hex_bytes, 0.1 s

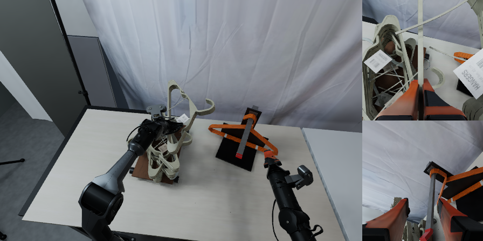R 343 617 364, 2 9 100, 51 86 -9, 45. L -42 681 552, 23 73 64, 96 -28 -2, 4. Camera 946, 2 75 66, 100 -2 0

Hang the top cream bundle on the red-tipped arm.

8047A88598228148B28FA84888884976C86B80DFFF
